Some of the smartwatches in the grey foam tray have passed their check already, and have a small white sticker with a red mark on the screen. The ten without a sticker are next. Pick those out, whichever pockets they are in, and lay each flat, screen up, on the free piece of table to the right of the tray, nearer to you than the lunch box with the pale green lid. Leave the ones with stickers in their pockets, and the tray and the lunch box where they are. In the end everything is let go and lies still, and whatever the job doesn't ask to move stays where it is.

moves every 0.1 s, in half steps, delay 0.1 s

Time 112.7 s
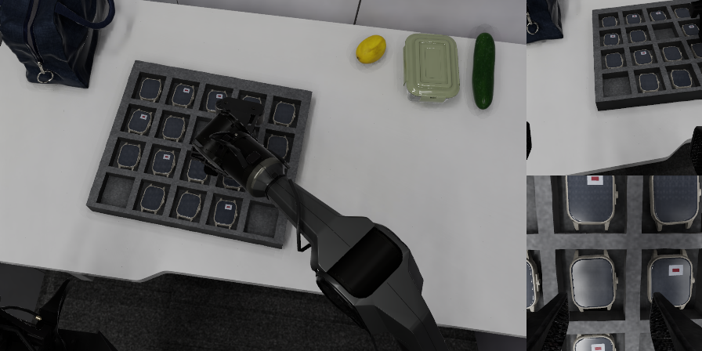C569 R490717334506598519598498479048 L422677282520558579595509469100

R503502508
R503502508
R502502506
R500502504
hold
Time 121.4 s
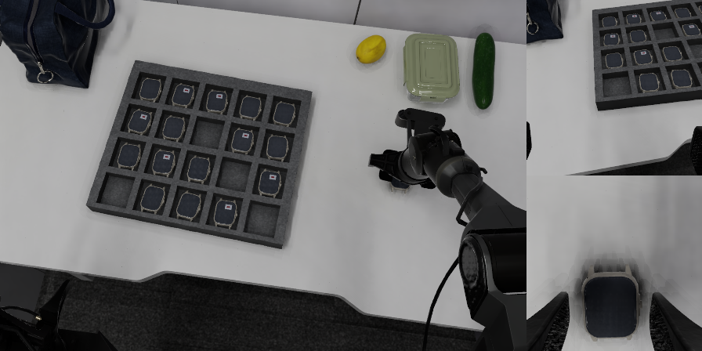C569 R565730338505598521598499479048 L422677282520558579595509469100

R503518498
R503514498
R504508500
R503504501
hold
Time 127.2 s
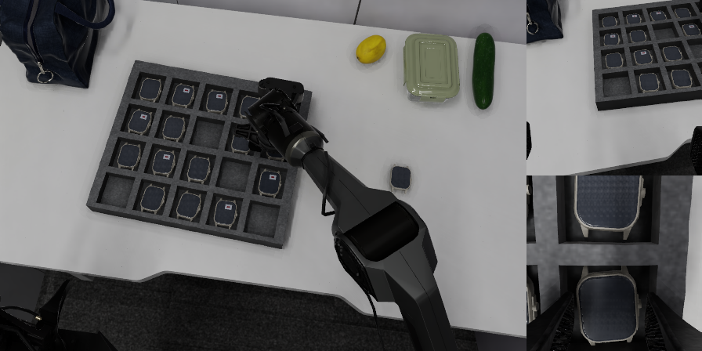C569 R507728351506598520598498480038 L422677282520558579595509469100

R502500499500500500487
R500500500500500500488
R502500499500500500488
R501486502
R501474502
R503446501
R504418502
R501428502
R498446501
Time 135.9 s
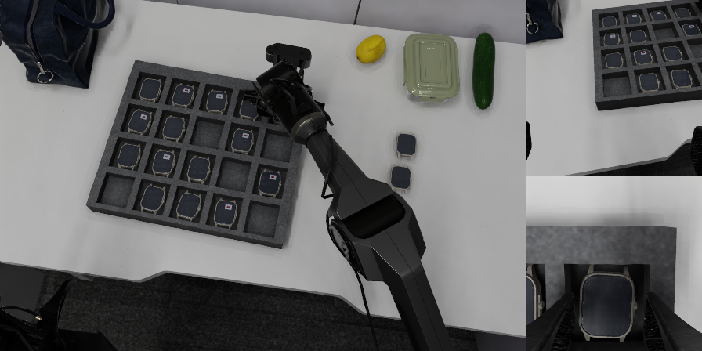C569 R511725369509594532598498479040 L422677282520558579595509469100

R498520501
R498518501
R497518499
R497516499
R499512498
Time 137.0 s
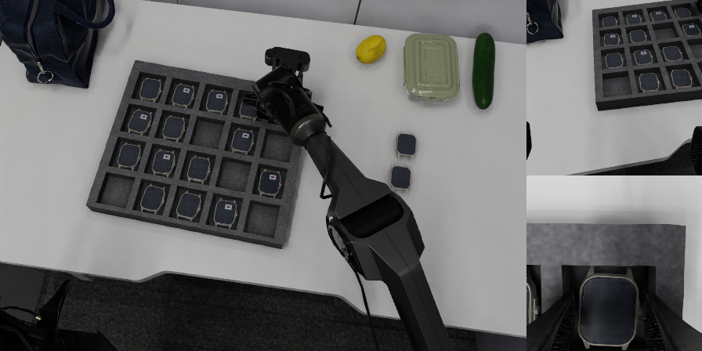C569 R510728369508594532598498480040 L422677282520558579595509469100

R500500500500500500485
R500500500500500500488
R500500500500500500488
R500500500500500500488
R500486500
R500474500
R503446501504500502490
R503422501507500503490
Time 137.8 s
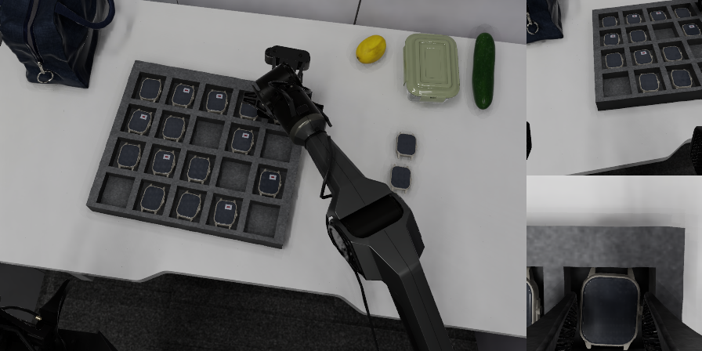C569 R510726369508594532598498479037 L422677282520558579595509469100

R503430501507498503490
R500448500
R500468500
R502480499
R502482499
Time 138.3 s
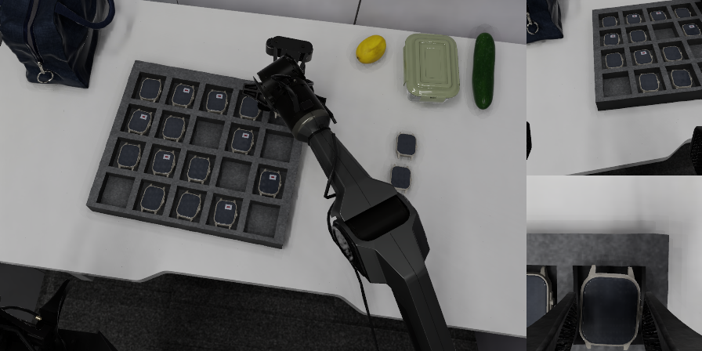C569 R510720369508594534598500480037 L422677282520558579595509469100

R499482498
R499484498
R499488498
R500494500
hold
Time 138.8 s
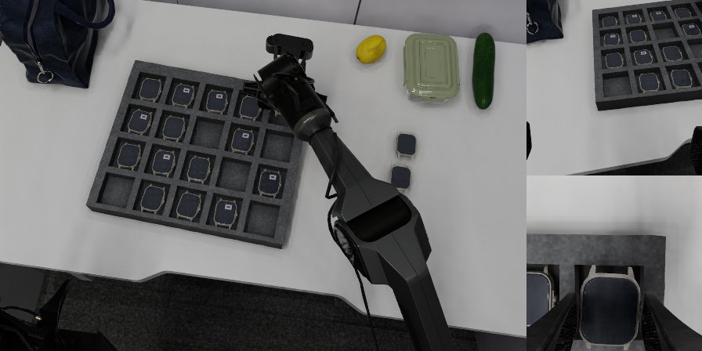C569 R511718369507594535598500480037 L422677282520558579595509469100

hold
hold
hold
hold
hold
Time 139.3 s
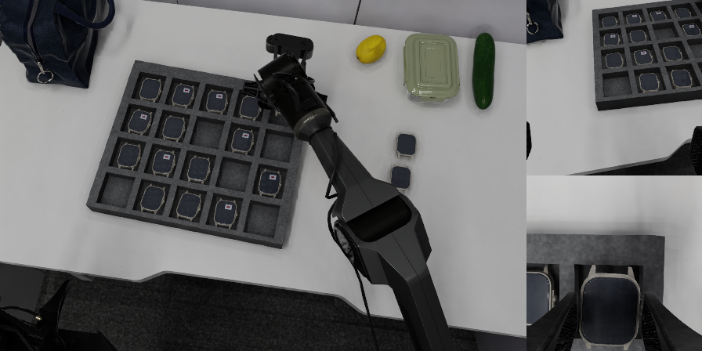C569 R510717369507593535598500481037 L422677282520558579595509469100

hold
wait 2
R514496496
R528488492
R569486482498502501490
R605488478
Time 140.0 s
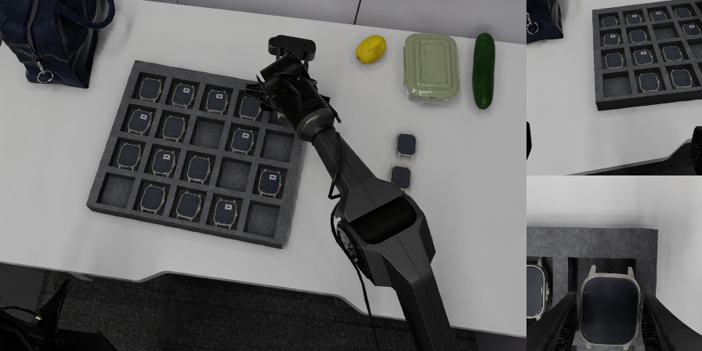C569 R514716366508594533598499481037 L422677282520558579595509469100

R641496471501504502490
R657502467500502500490
R652522466
R641538468502500499490
R597560480
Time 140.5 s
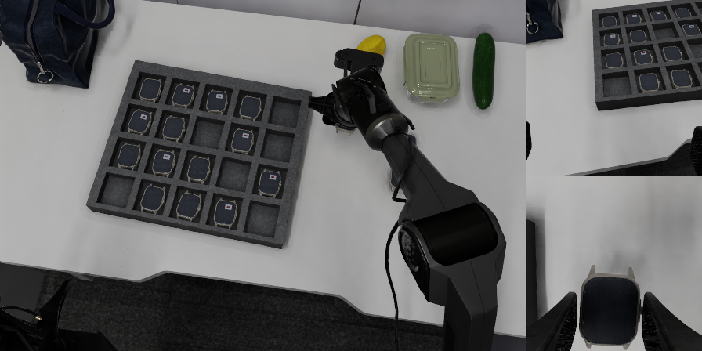C569 R545718358509595530598498478037 L422677282520558579595509469100

R557572489
R525564498
R507556503
R504546502
R504538502
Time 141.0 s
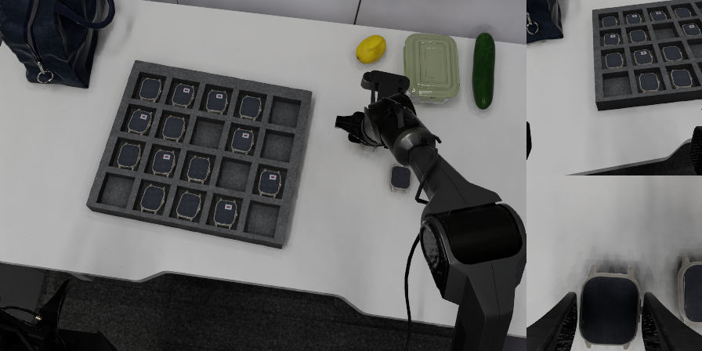C569 R551728357508595531598499479037 L422677282520558579595509469100

R504528500500500500514
R504520500500502500511
R506516498500500500507
R506516498
R506516498
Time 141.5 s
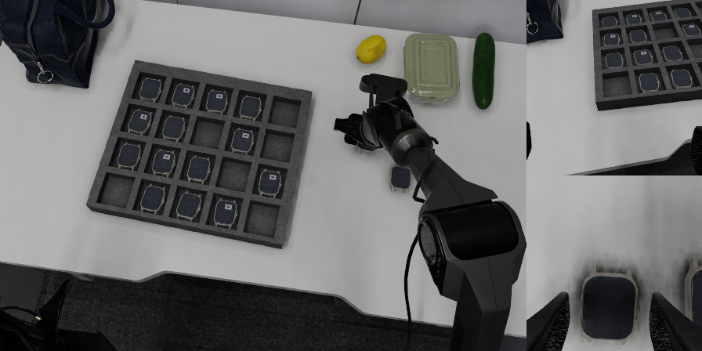C569 R551730357507594532598499479047 L422677282520558579595509469100

R505516497
R505514497
R503510498
R503504501
hold
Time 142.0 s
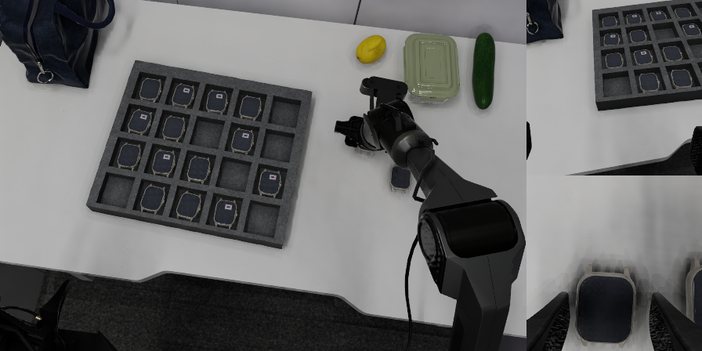C569 R552732357507595531598499479047 L422677282520558579595509469100

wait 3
R500484500
R500466500
R486432493
R471396488
R421402470503500501491
R375424450503500501491
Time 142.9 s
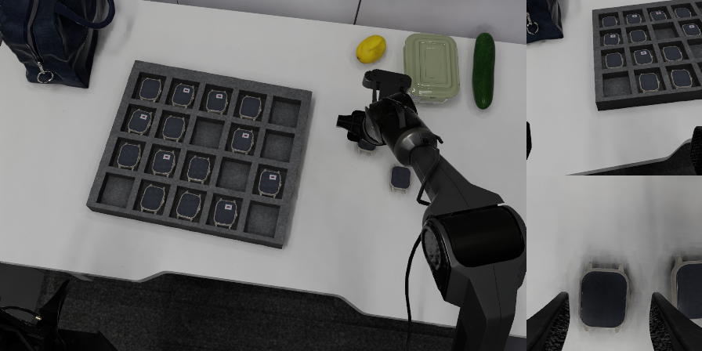C569 R549721356509594532598498479044 L422677282520558579595509469100

R346456435
R345476429
R350486426502500499500
R352488426
R353488431
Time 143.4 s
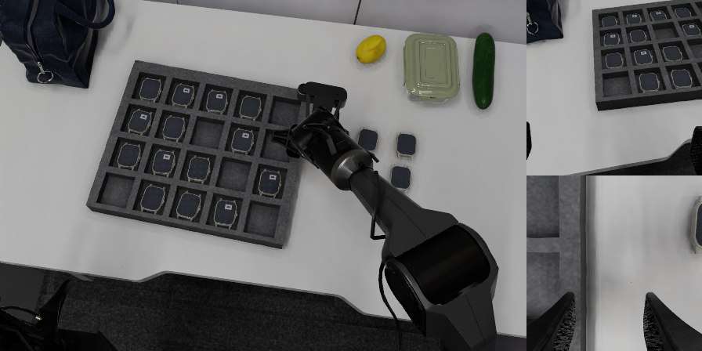C569 R517717343508594534598499480040 L422677282520558579595509469100

R351490432503502498500
R353496431
R353496428502502496500
R356498429503502498500
R360500431
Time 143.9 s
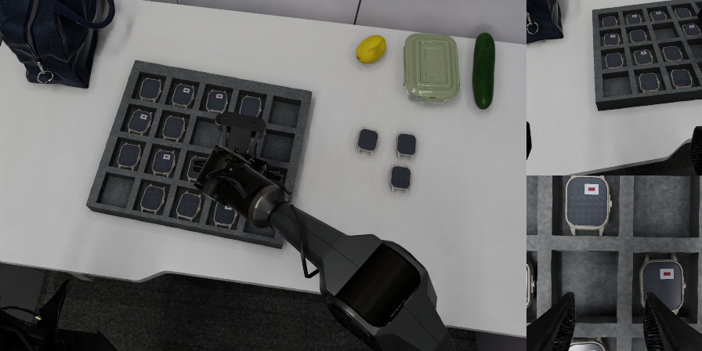C569 R485716330508593537598500480040 L422677282520558579595509469100

R383512440502502499500
R403522446
R443528463
R473530477498502494500
R495518489498502494500
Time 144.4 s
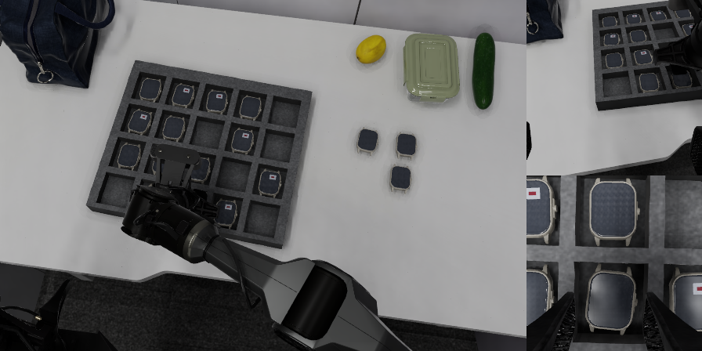C569 R465722321507592538598500481040 L422677282520558579595509469100

R501506494
R501496494
R501492494
R501494494
R501494494
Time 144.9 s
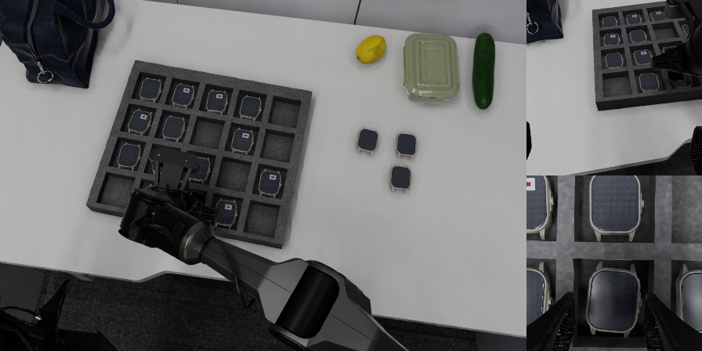C569 R466723321509592538598499480040 L422677282520558579595509469100

R502494496
R500498496
R500500496
hold
hold
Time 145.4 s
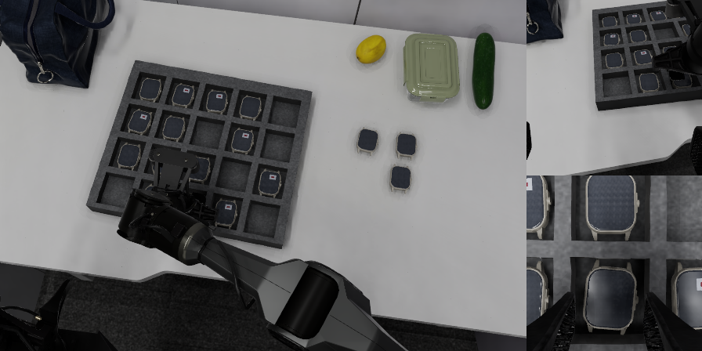C569 R466723320510592538598498480040 L422677282520558579595509469100

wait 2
R500506500
R500512500
R500518500
R498524501
R497526499
R496526500
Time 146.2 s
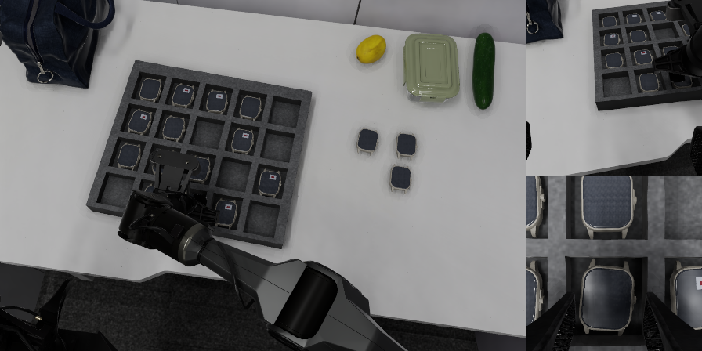C569 R466725320511592537598496479039 L422677282520558579595509469100

R496522500
R496520500
R496514500
R496510500
R497508499
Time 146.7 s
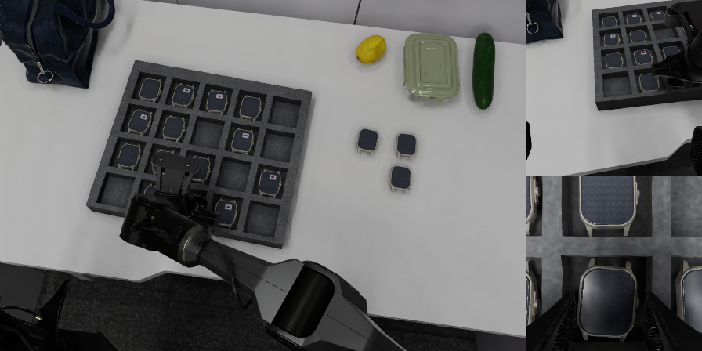C569 R466727320511592537598497479039 L422677282520558579595509469100

R497508499
R497508499
R499508498
R500506500
hold
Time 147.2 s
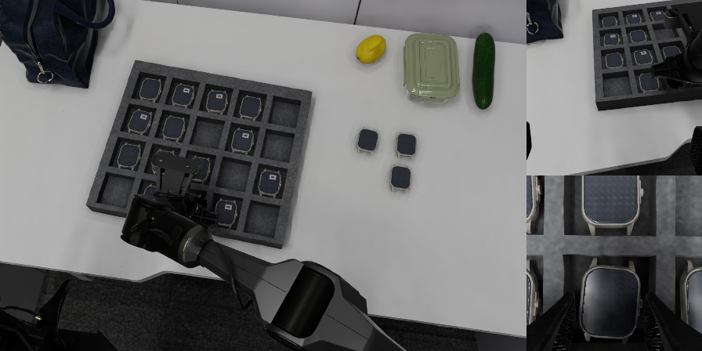C569 R466728320510592537598497480039 L422677282520558579595509469100

hold
hold
R500500500500500500485
R500500500500500500485
R500500500500500500488
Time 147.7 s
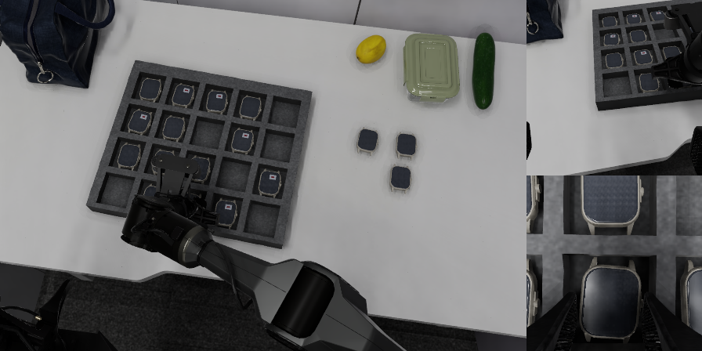C569 R466728320510592538598497480038 L422677282520558579595509469100

R500500500500500500488
R500500500500500500488
R501488502
R501474502
R501446502502500503490
R501420502504500507490
R501426502504500507490
R501444502503500505490
R503468501
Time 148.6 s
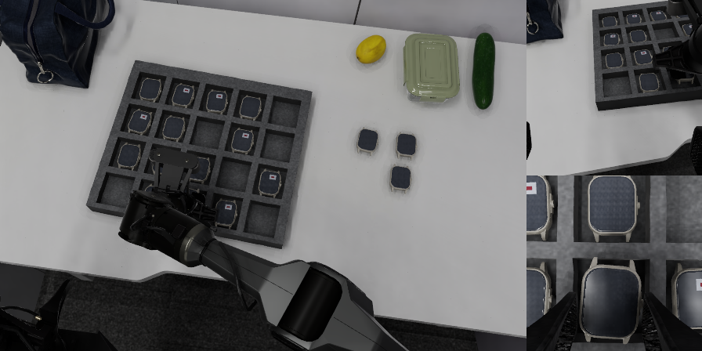C569 R466720321508592539598500480038 L422677282520558579595509469100

R502478499
R502478499
R503478501
R503480501
R500486500
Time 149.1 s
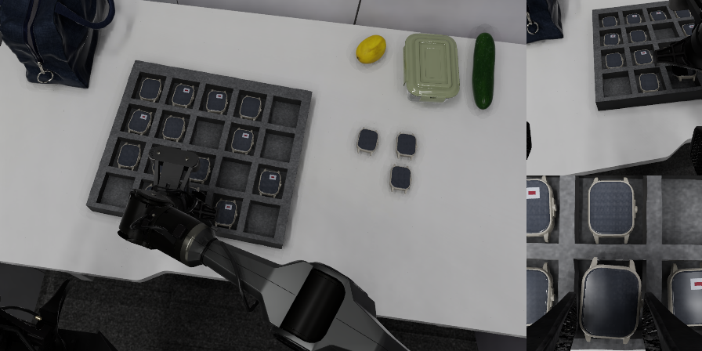C569 R466719321508591540598500480038 L422677282520558579595509469100

R499492498
hold
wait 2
R512492504
R526484507
R566486514
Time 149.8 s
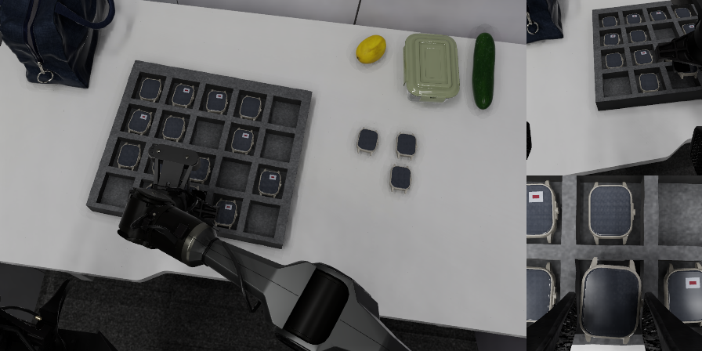C569 R467716320508592539598500480038 L422677282520558579595509469100

R603492526
R635502539
R651506545500500500490
R657506548
R659506547
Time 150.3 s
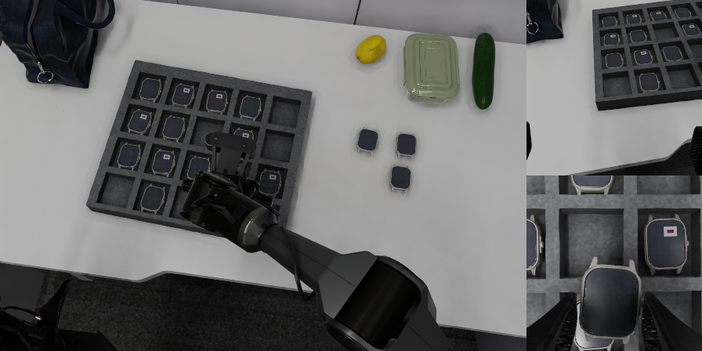C569 R495715325510593536597499478038 L422677282520558579595509469100

R659506547503498501490
R661506546
R660508544503498498490
R659508543
R648526538
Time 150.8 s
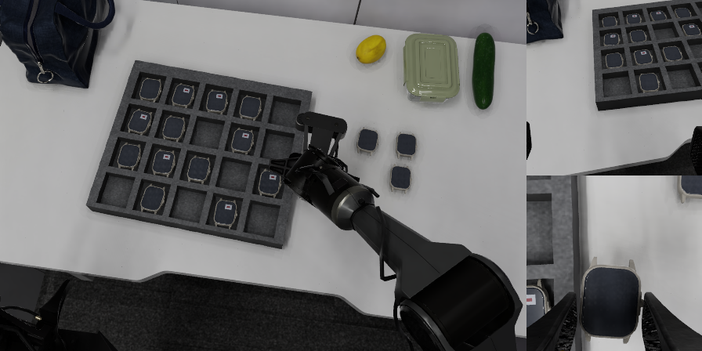C569 R529715334511593536597498477038 L422677282520558579595509469100

R638542537500496500490
R595564525
R553578516
R519578507
R504570502
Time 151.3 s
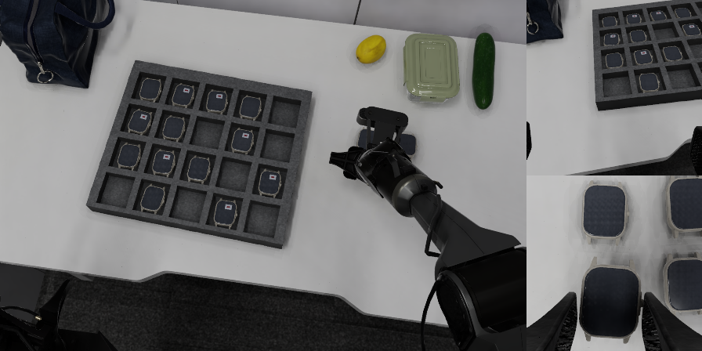C569 R548725338510593536598498478037 L422677282520558579595509469100

R501552502
R503540501
R503530501501500502514
R502522499500500500511
R503518498498500501507
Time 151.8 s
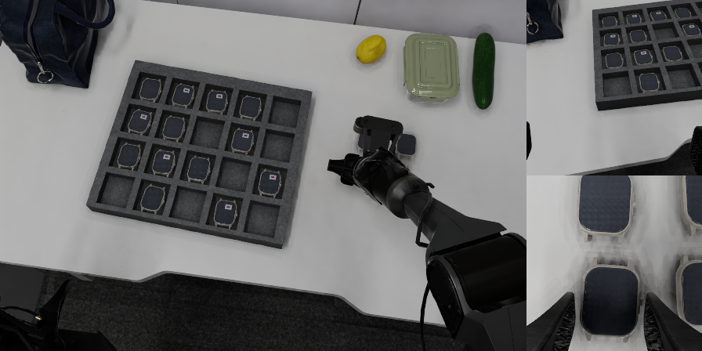C569 R548730339510592538598499478047 L422677282520558579595509469100

R502518496
R502518496
R502518496
R502516496
R501512497
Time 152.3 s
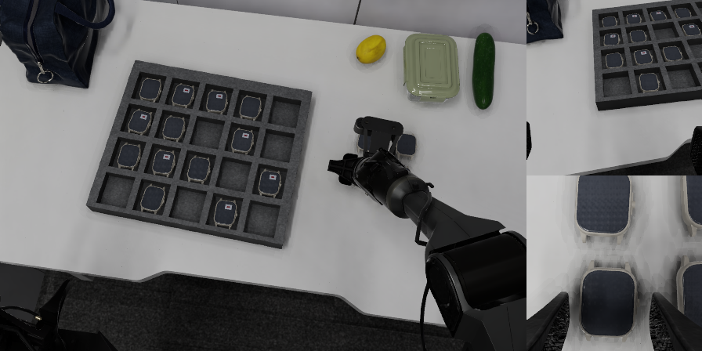C569 R548731339510592537598499478047 L422677282520558579595509469100

R499506498
hold
hold
hold
R502482499 L501496509496500500460
R501464497 L502494518491500501460
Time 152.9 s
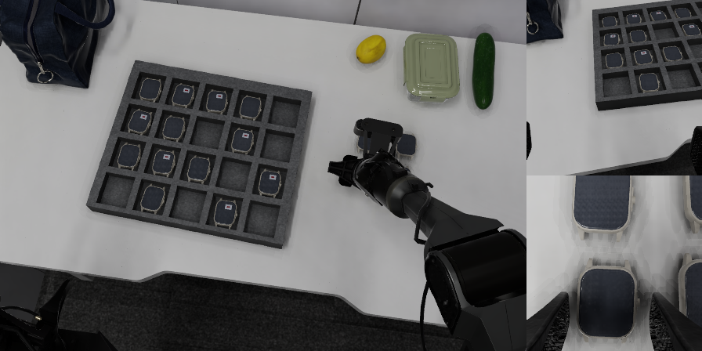C569 R548732339509593537598499479047 L422677282520558579595509469085

R521422489504498500500 L507490543481498503463
R541384483506498498500 L509482566473498503483
R564360463509494499500 L513488594467498505494
R577354446509492499500 L516498613463498505500
R577358424512488497500 L522522626458496505500
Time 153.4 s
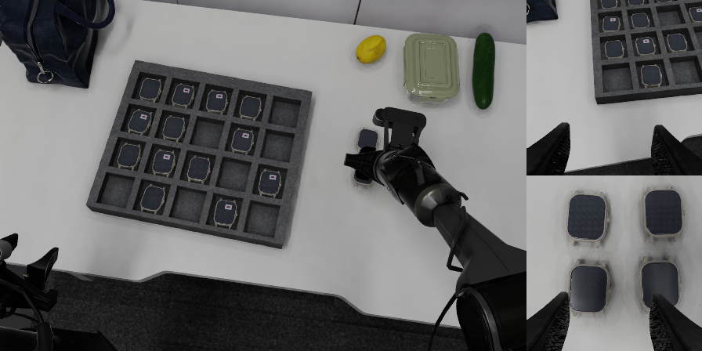C569 R556711334507591542598501481047 L424677295517575564595505468049

R571362411515484497500 L526540633457496504500
R559370393518482495500 L541566626459492503500
R549376380521480496500 L554584617459490503500
R530392366525480494500 L573600595463488502500
R517402356527480494500 L586608578467488505500
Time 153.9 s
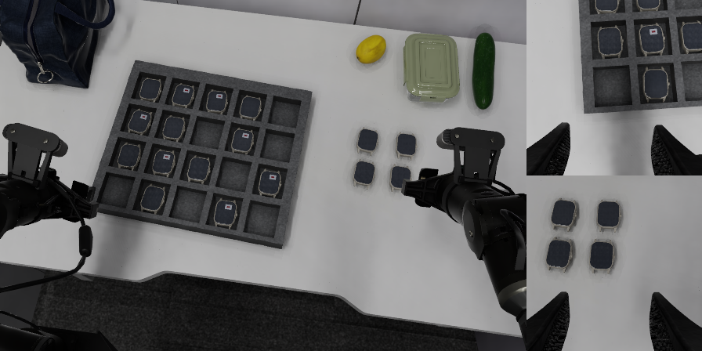C569 R569684314504583556600501492047 L433691318512592536596498472049

R502426344532484494500 L596608552473488506500
R490442337533488493500 L601602535478490507500
R485474343534492494500 L586590516487490506500
R485494355536496496500 L571578507493492504500
R487514384529498498500 L543558503497496502500
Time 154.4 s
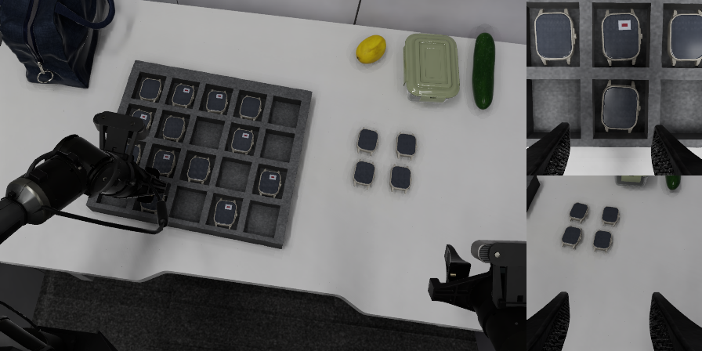C569 R568672282502565576600498499047 L450712324506597522598499479049

R489522409524498496500 L522546505
R491522439518498498500 L509528503
R493518457513498499500 L506518501
R495510474506498498500 L501514497
R499504487 L498512494
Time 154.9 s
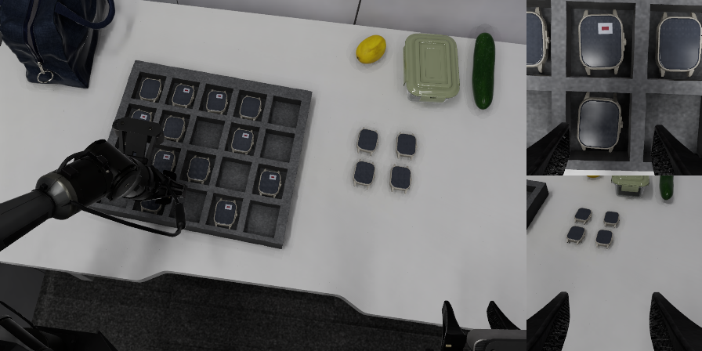C569 R567676270503554584600497499047 L453716325506597522598498480049

R498502494 L498512494
R498500497 L498512494
R498500497 L500510496
R500498496 L501506497
R498500497
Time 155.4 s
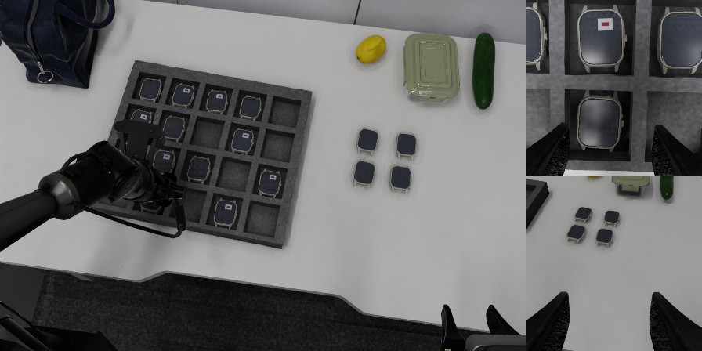C569 R567676269503554584600497499047 L453718325505598521598499479049

hold
hold
hold
hold
L493506500501498502491
L487510501501498502491
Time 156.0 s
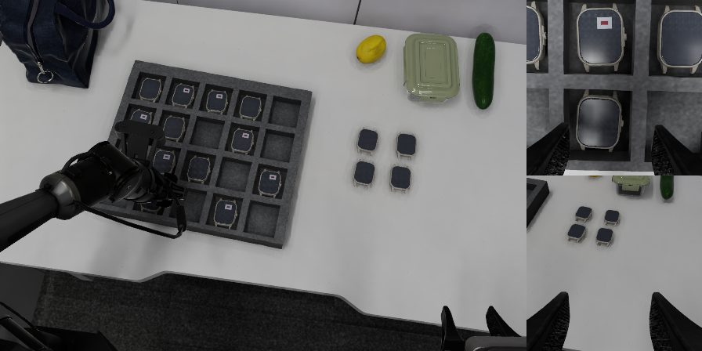C569 R567676269503554584600496499047 L453718325505598521598499479045

L485520503
L486524504
L489526505
L492526505
L493516504
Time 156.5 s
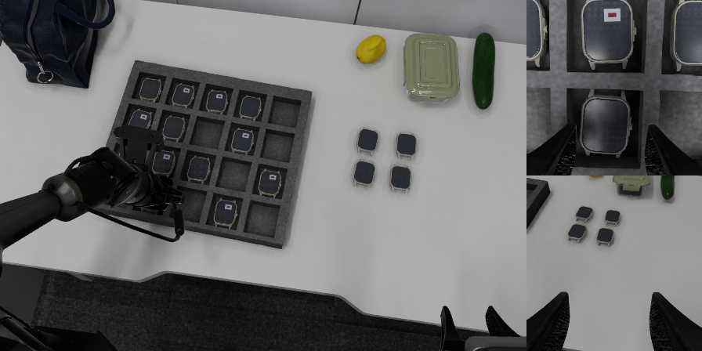C569 R567676269502554584600496500047 L451723324505598521598500479041

L495508503
L495502503
L495500503
L495500503
L495500503
hold
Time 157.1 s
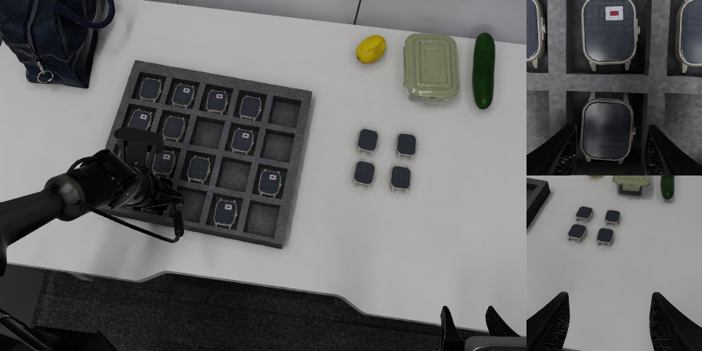C569 R567676269502554584600496500047 L451724325505597522598500479041

hold
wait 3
L500504500
L500508500
L498514501
L497518499
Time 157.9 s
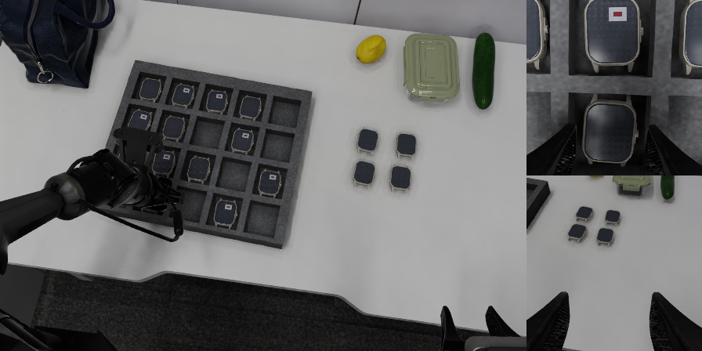C569 R567676269502554584600496500047 L451725325505597522598500480041

L497518499
L497518499
L498516501
L500514500
L500508500
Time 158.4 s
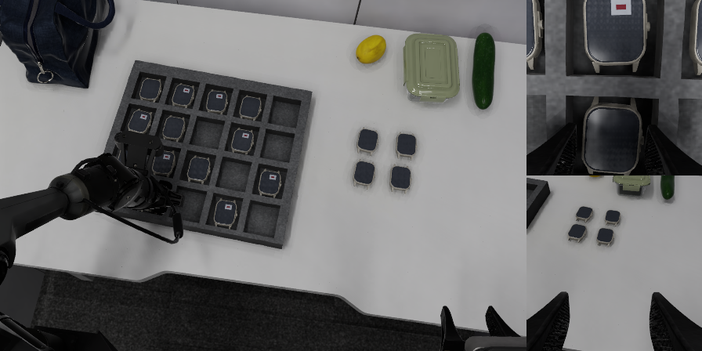C569 R567676269502554584600496500047 L450728325505598522598500479041

hold
hold
hold
L500500500499500498485
L500500500499500498485
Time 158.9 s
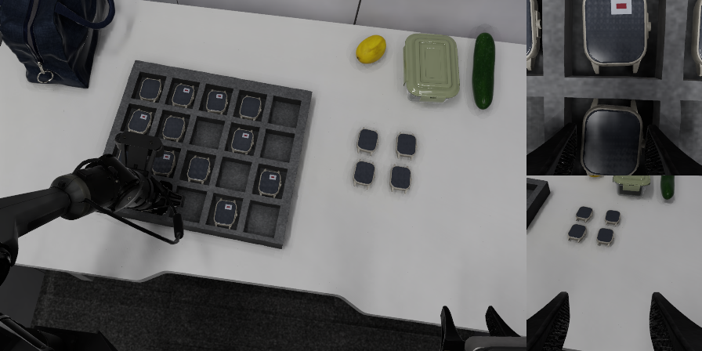C569 R567676269502554584600496500047 L450729325505597522598500480038

L502500499500500500488
L502500499500500500489
L502500499500500500489
L500488500
L500474500
L503446501
L506422501
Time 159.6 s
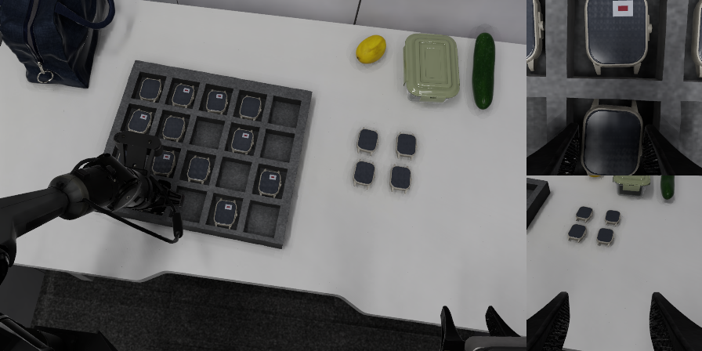C569 R567676269502554584600496500047 L450727325505597522598500480037

L507436503
L506460501
L504482500
L506486501
L507486503
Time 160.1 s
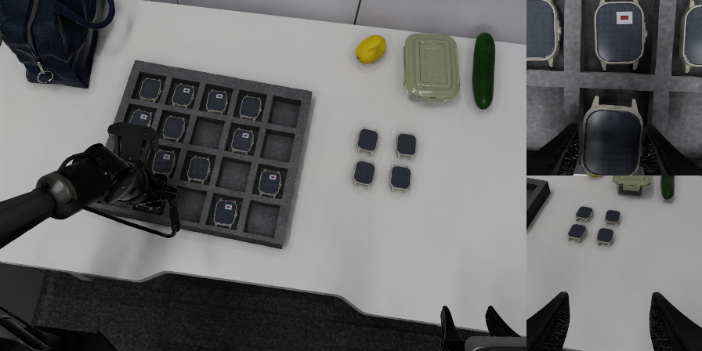C569 R567676269502554584600496500047 L450720325504598521598500481037

L507486503
L507488503
L503492501
hold
hold
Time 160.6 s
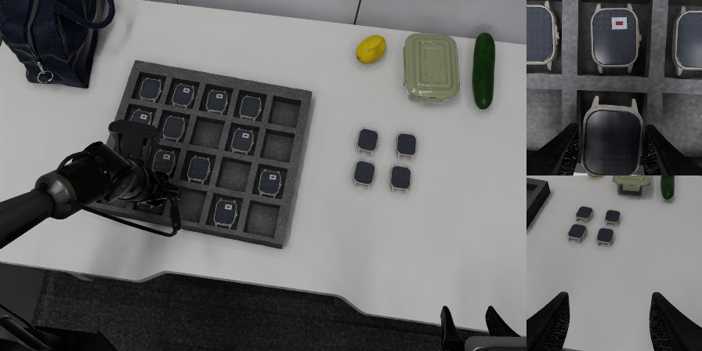C569 R567676269502554584600496500047 L450719325504598522598500480037

hold
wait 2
L515492497500502500490
L530484495500506500490
L573482484500518500490
L607486474500528500490
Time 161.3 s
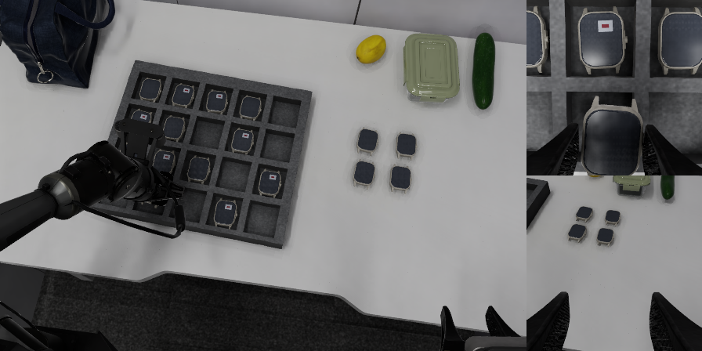C569 R567676269502554584600496500047 L456716325506597522597500475037

L641494464500542500490
L655502460498554501490
L661506458499564503490
L663508457498570504490
L664508456498568504490
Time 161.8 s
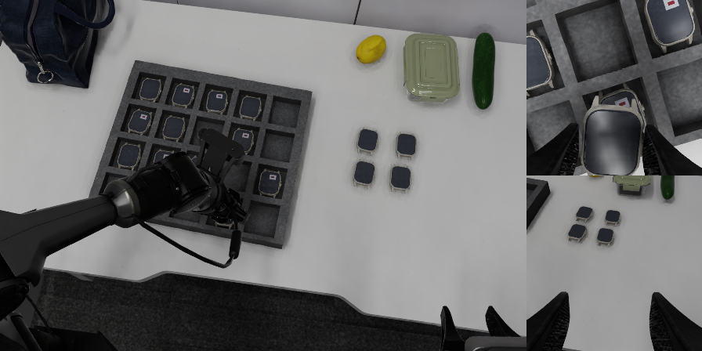C569 R567676269502554584600496500047 L489714317515597518580499440037

L663510454498568504490
L657524456499558503490
L648538457499550503490
L604566469498532504490
L564584480498518504490
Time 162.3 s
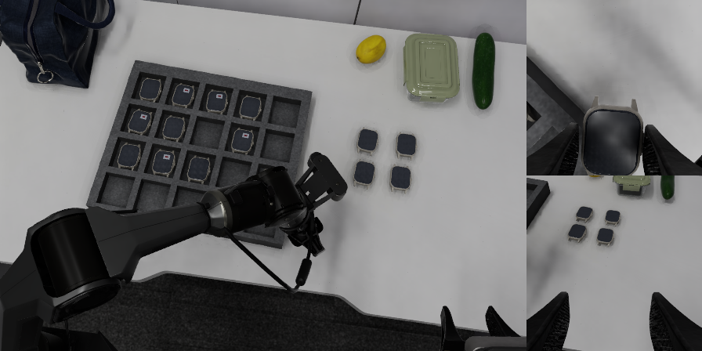C569 R567676269502554584600496500047 L521719309521597511550499413037

L523580492498508504490
L512566500
L509544503
L507534503
L501526502502500499514
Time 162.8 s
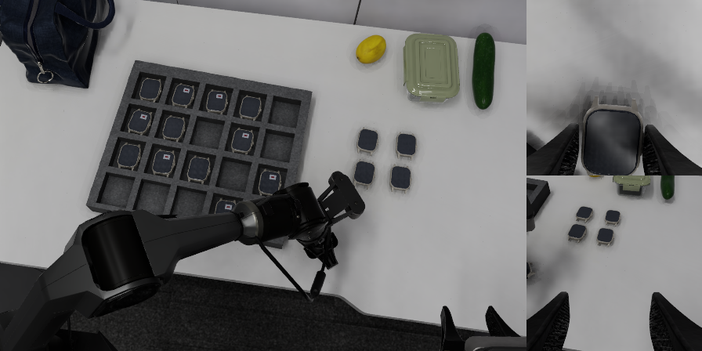C569 R567676269502554584600496500047 L525730308519598509547499412037

L497520499500500500512
L497518499500500500507
L494516499
L494516499
L494516499
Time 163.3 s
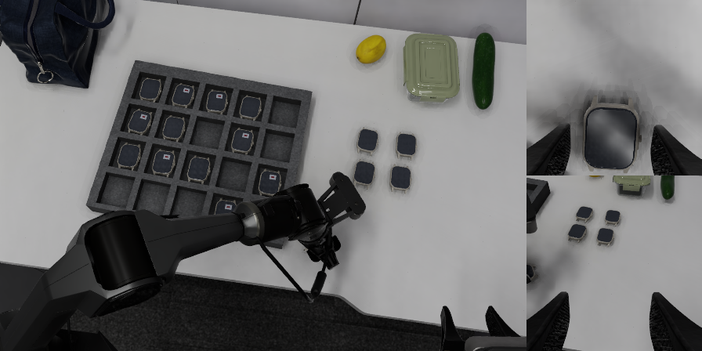C569 R567676269502554584600496500047 L525731308520598510547499412048

L496514500
L497510499
L498504501
hold
hold
